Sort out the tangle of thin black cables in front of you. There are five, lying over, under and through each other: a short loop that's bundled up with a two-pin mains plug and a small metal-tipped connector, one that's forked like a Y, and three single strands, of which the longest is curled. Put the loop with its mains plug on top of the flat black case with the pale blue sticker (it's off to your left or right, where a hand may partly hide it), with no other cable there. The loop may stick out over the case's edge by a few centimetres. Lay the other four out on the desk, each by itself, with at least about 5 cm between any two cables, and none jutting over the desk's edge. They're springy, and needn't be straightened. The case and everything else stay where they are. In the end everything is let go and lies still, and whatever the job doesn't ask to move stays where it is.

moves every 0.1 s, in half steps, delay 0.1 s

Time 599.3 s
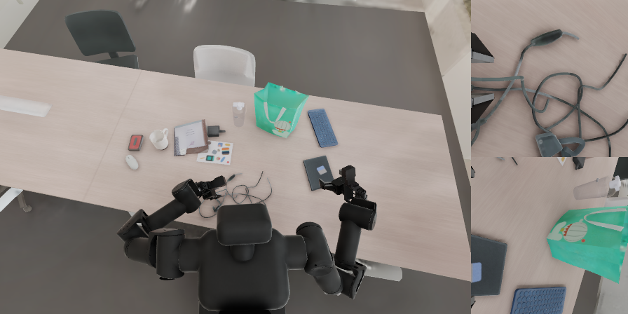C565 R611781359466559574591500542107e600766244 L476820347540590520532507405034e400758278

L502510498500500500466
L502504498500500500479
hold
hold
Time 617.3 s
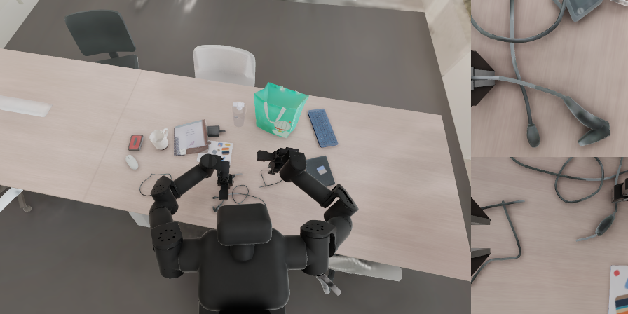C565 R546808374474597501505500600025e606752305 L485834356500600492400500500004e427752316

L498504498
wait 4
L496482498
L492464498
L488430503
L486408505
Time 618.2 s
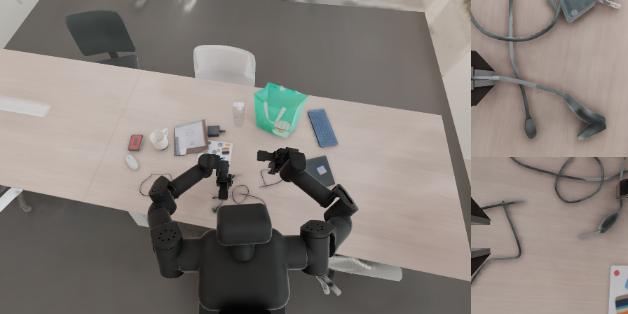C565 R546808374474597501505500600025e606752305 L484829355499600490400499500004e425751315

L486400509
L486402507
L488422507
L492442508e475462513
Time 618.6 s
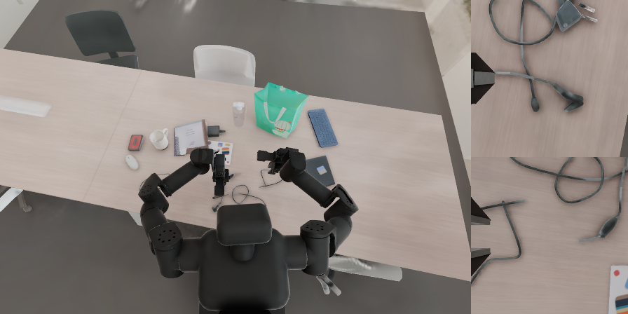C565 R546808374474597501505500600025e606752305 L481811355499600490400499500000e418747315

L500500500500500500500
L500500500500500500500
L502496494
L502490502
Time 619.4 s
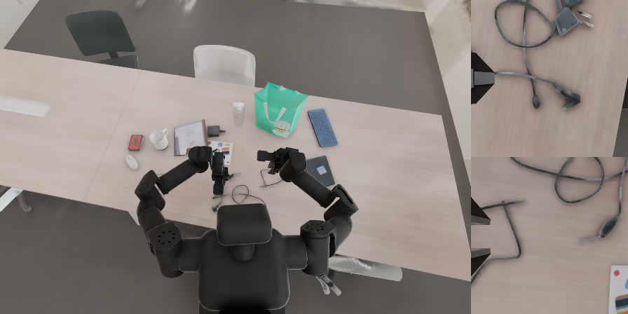C565 R546808374474597501505500600025e606752305 L481807355500599490400500500000e415743316

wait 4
L502518498502502500526
L502534498504504500526
L504560492504506500519
L506576490506508500505
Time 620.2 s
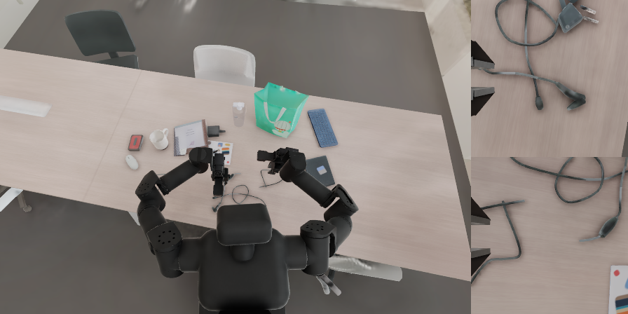C565 R546808374474597501505500600025e606752305 L481811356501600493400501501023e416744316

L507580488506508502500
L507580488506508502500
L505566488504506500500
L503552488502504500500
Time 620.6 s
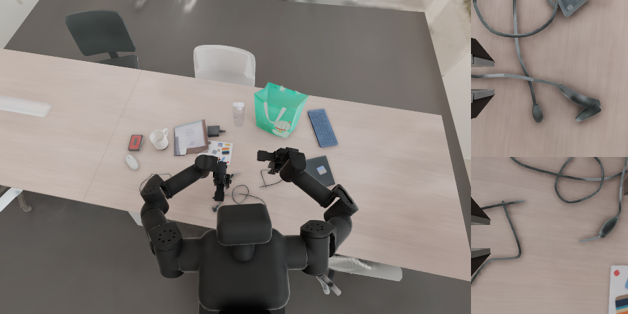C565 R546808374474597501505500600025e606752305 L482826355500600499400500507025e419748314

L504532492
L504522492500502500500
L502516494
L502514492500502500500
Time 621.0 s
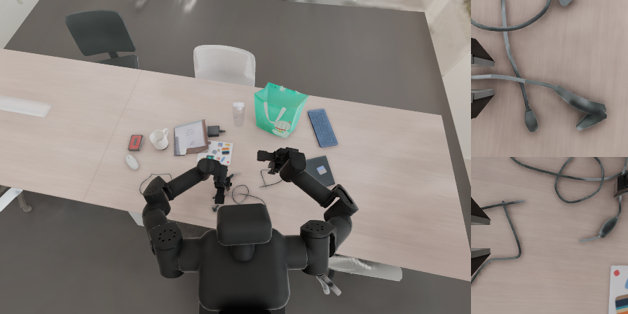C565 R546808374474597501505500600025e606752305 L483832355500600501400500508025e420750313

L502510494500502500474
L502508494500502502474
L502506496500502500485
L502504496
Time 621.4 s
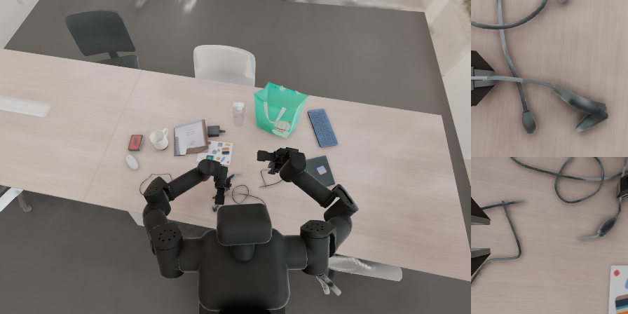C565 R546808374474597501505500600025e606752305 L483833354500600501400500509004e420751313

L500504494
L500504494
L500504496
L500504496
L500502496
L500502496
L496484496
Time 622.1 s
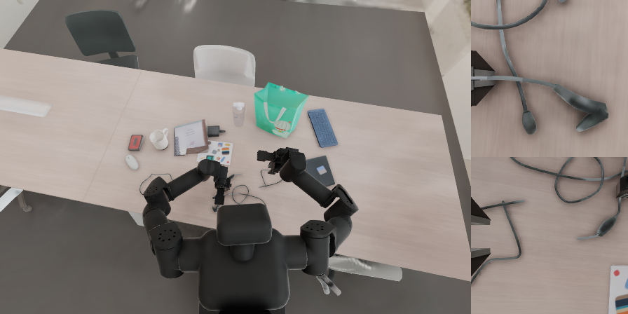C565 R546808374474597501505500600025e606752305 L483833354500600501400500509004e420750313

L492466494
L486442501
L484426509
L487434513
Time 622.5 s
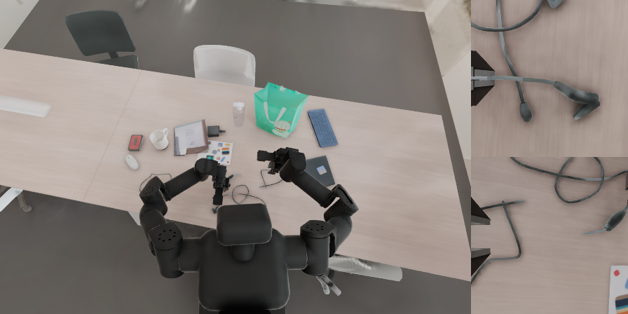C565 R546808374474597501505500600025e606752305 L481826352500600500400500510004e417749313

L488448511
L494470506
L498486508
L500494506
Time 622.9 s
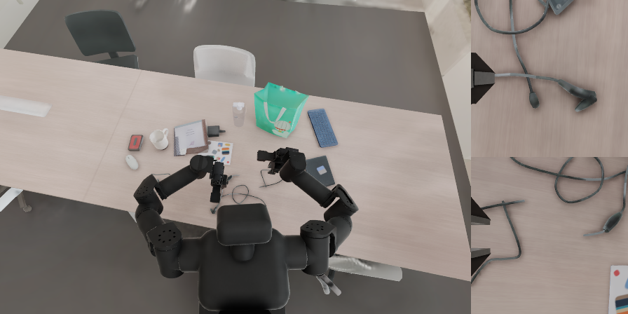C565 R546808374474597501505500600025e606752305 L479818353500600500400500510000e413746312

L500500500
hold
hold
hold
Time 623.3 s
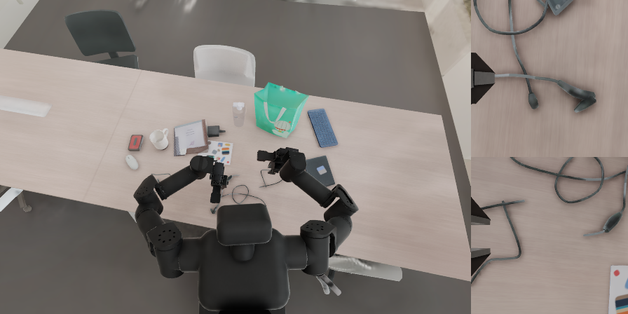C565 R546808374474597501505500600025e606752305 L479818352500600501400500510000e413746312

L498498504
L497502484500504500523
L496508466498508500523
L493518440498512500518
L491524426500516500505
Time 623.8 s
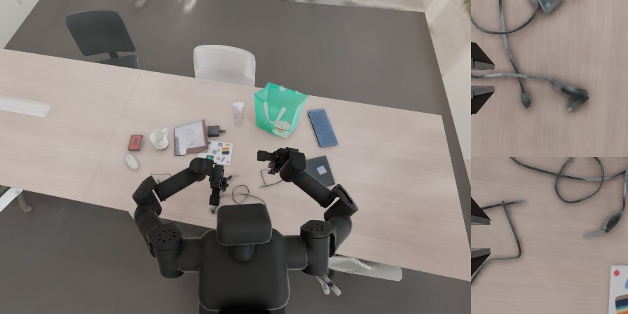C565 R546808374474597501505500600025e606752305 L479819348500600501401500513020e411747310

L493544434498512500500
L496558452498508500500
L497554474
L497544488
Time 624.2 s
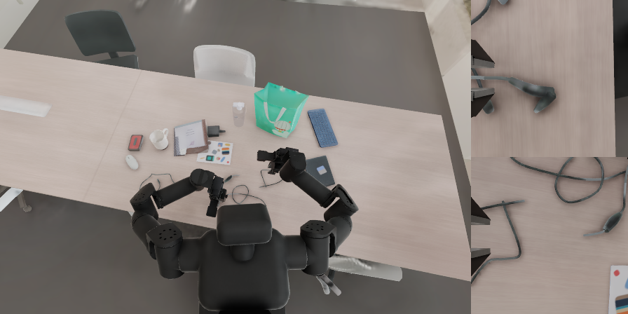C565 R546808374474597501505500600025e606752305 L478828338501600501402501520023e409750305

L500528498
L502518496
L502510498500502500477
L502506498498502500477
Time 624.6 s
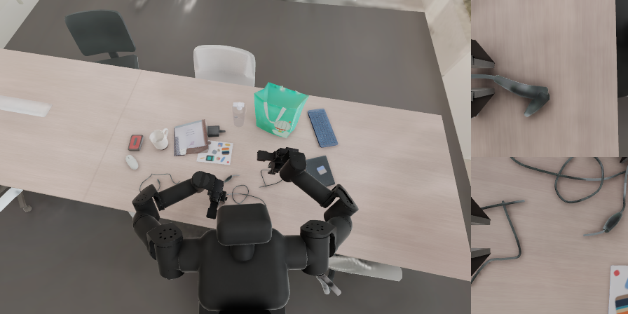C565 R546808374474597501505500600025e606752305 L477833337500600500402500521018e410751305

L500502500498500502487
hold
hold
hold
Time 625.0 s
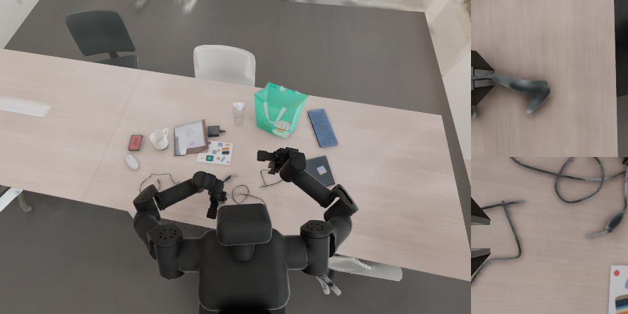C565 R546808374474597501505500600025e606752305 L477834337500600500402500521004e410752305

hold
hold
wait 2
L498484500
L496466502
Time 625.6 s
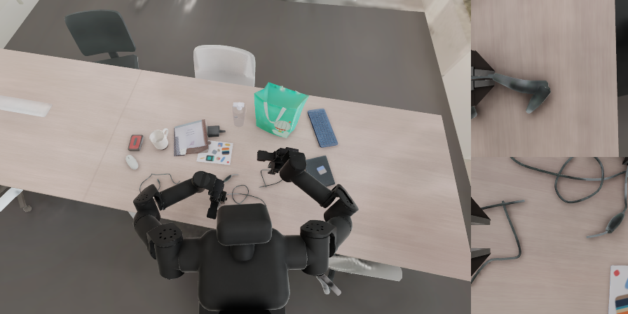C565 R546808374474597501505500600025e606752305 L477833337500600499402500521004e410751305

L476452509502498498496
L457446514502494498496
L429468513502490500496
L416490512502488500496
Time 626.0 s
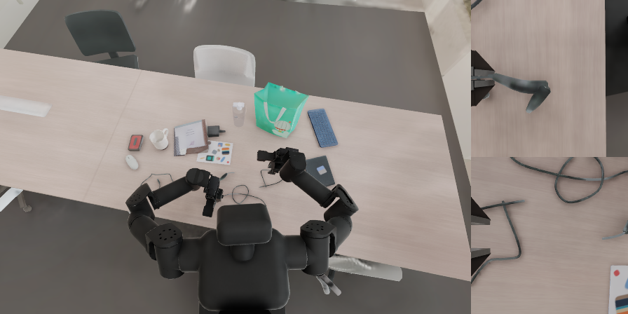C565 R546808374474597501505500600025e606752305 L471825338500600499402501518004e404747303

L408502508500488502496
L410502504500488502496
L412504506500488500496
L416504506500488500496
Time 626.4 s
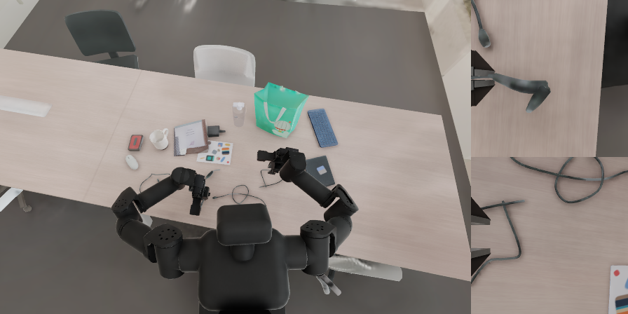C565 R546808374474597501505500600025e606752305 L454824339500600500401500510004e395741297

L434502505500490502496
L450502502500492502496
L474502499
L488500499
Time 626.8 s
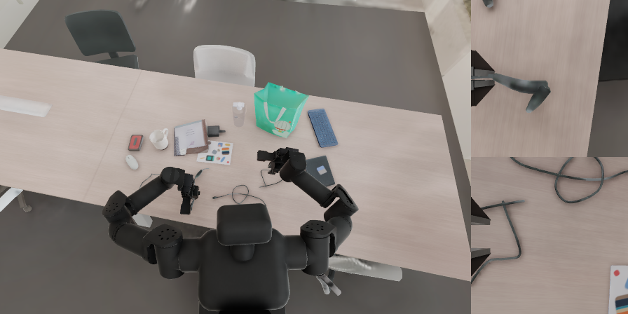C565 R546808374474597501505500600025e606752305 L442825340500600500400500504004e390737293

hold
hold
L506518500500504500496
L512538499500508500496
L518544495498508498496
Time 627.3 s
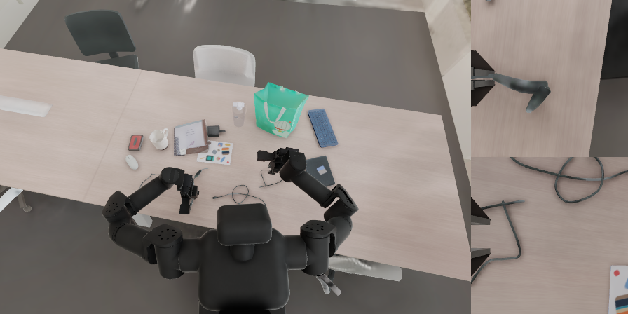C565 R546808374474597501505500600025e606752305 L442827341500600501400500505004e391738293

L514538493498506500496
L508522498500504500520
L504510496500502500520
L500504498500500500516
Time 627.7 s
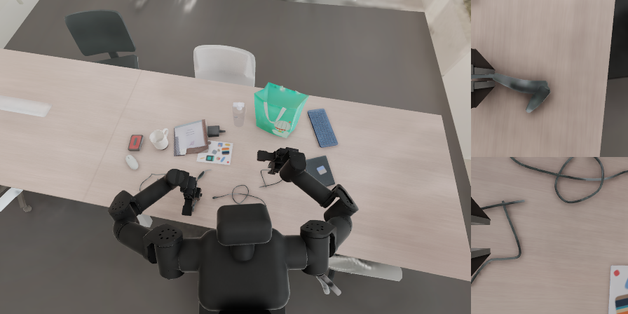C565 R546808374474597501505500600025e606752305 L444833341500600500400500509013e393741295

hold
hold
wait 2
R494502490500484500508 L500478498
R489502478500470498508 L500458498
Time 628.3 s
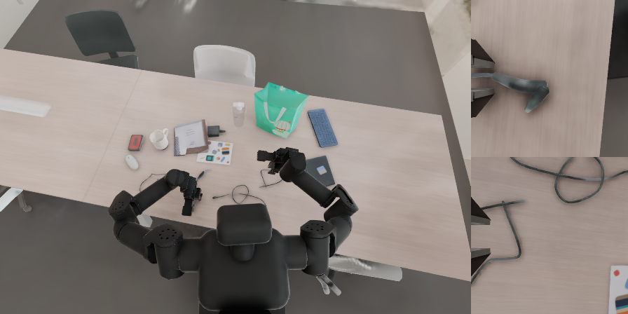C565 R546808373474597501503500600027e606751305 L444833340500600500400500509023e393741295

R486504463500452494506 L520436509502498500500
R480504455502438492500 L543424512502496500500
R478506449504430492500 L587450518502492498476
R478506447504426492500 L619484521502488498476
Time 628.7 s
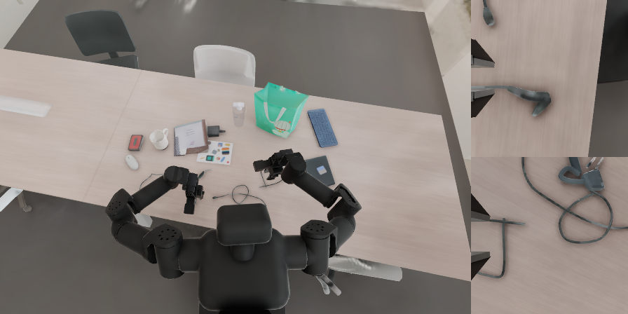C565 R541809363480598491460500591033e608749305 L452820342499600500400499504013e395741297

R478506445506426492500 L633508512500490498487
R478504447506426494500 L621518509500490498500
R476504445506424494500e501478522 L578542505498494500500
R476506449508426494500e495478526 L540560500e546540504
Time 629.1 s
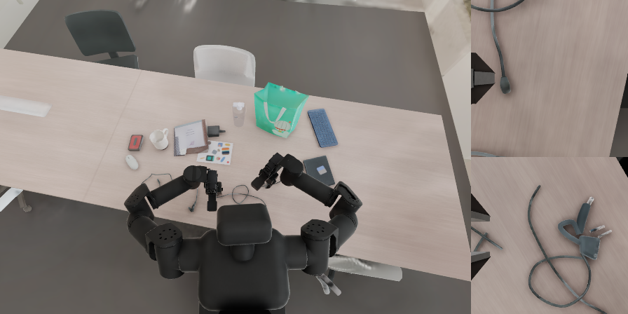C565 R537810353490599487421500562033e609747307 L474823344500600500400500498000e405748304

R478504449510426496500 L512554499e526528495
R474504449510424498500 L506534498
R472504447510424500500 L498518502
R472504447508426500500 L500512498
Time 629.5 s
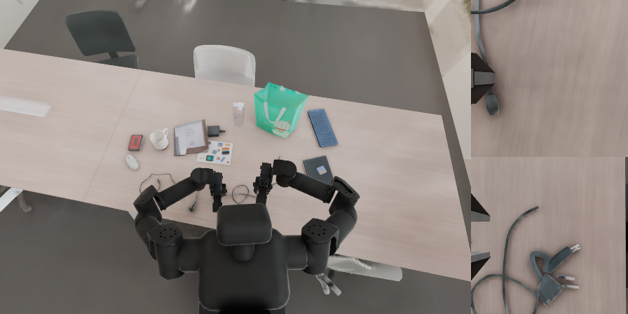C565 R532812342499600491401500511033e607744311 L477832345500600500400500497000e411753304

R469512443508428502500 L500506498
R467520439508428504500
R465542429506446502500
R463560428504462502500
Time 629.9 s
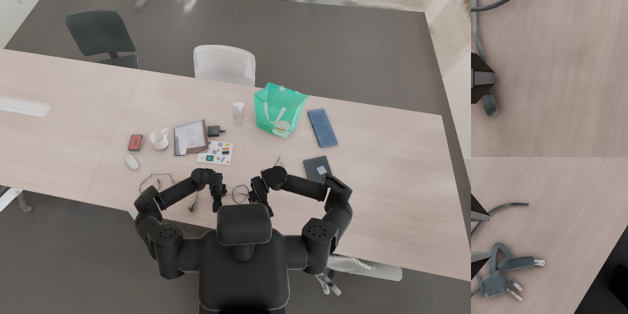C565 R526815330501600497408500462033e602745314 L477833345500600500400500497000e412753304

R469562433498480502500
R480552449498494500500
R491528474
R495510488
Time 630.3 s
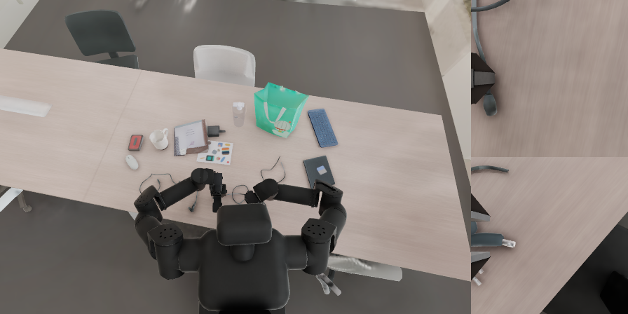C565 R521826319501600499413500450033e598751312 L477833345500600500400500497000e412753304

hold
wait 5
R500504500
R500508502
R500510500
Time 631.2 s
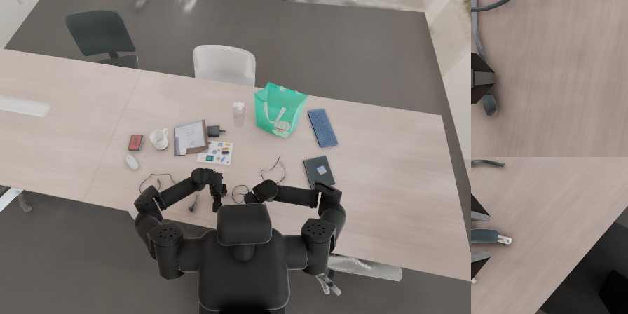C565 R520827319501600499413500450033e597752312 L477833345500600500400500497000e412753304

R500510500
R500510498
R500512500
R500512498
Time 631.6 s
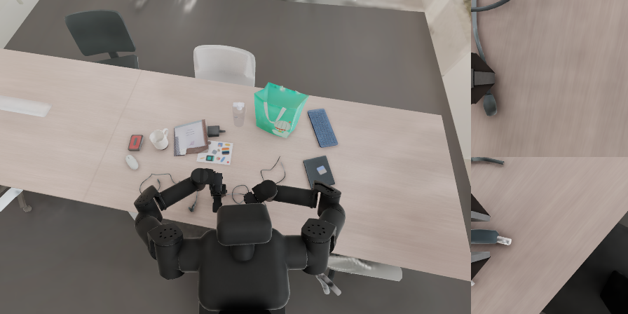C565 R520829319501600499413500451033e597752312 L477833345500600500400500497000e412753304

R500510498
R500510498
R500512498
R502512498
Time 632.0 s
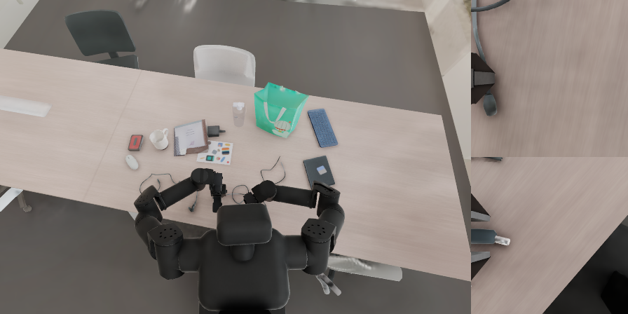C565 R520831320501600499413500451033e596753312 L477833345500600500400500497000e412753304

R502510496
R500510498
R500510496
R500508496
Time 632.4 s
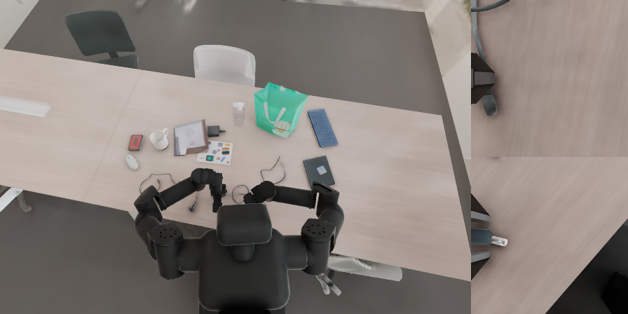C565 R520833320501600499413500451033e595753312 L477833345500600500400500497000e412753304

R502508496
R500510498
R502508498
R500500500
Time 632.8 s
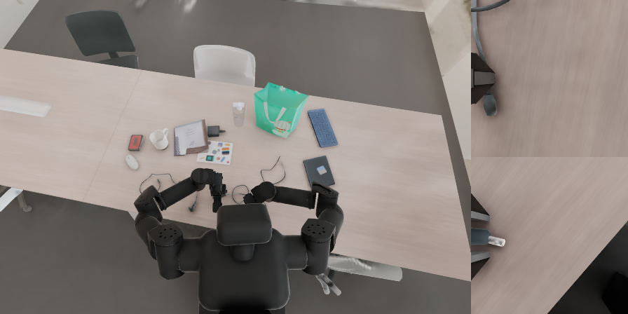C565 R520834320501600499413500450033e595754312 L477833345500600500400500497000e412753304

hold
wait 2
R500502500500500500467
R500502500500500500467
R500504498500500500477
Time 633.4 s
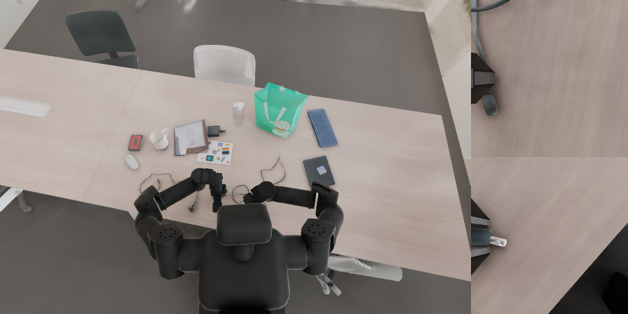C565 R520834320501600499413500450020e595754312 L477833345500600500400500497000e412753304

R502500498500500500485
R502498498500500500484
R502498498500500500484
hold
hold
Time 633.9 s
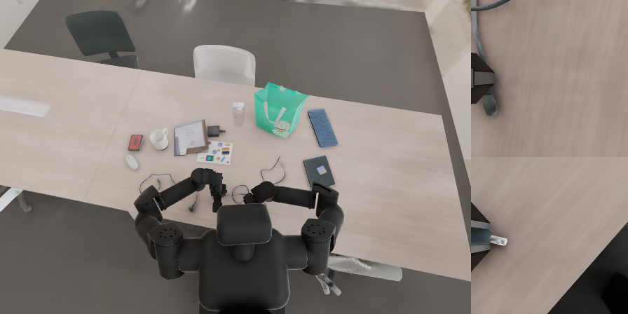C565 R520834320501600499413500450017e595753312 L477833345500600500400500497000e412753304

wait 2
R510490492
R519480487
R535472482
R545466480500504500490
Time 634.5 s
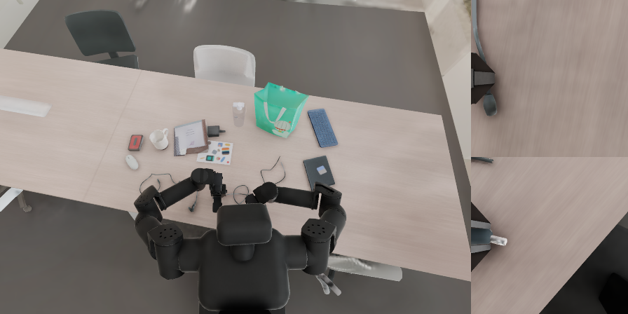C565 R523831318501600499413500450017e599752310 L477833345500600500400500497000e412753304

R559474481500508500490
R565484483500508500490
R572494489500510500490
R570496491500510500490
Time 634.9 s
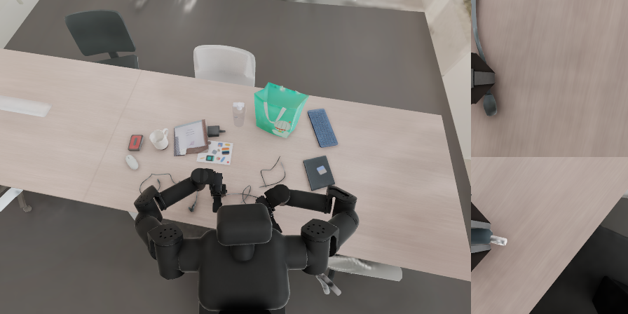C565 R537827314501600498411500455017e612746303 L477833345500600500400500497000e412753304

R574498493500512500490
R572498491500512500490
R574498493502512500490
R570496491502510500490
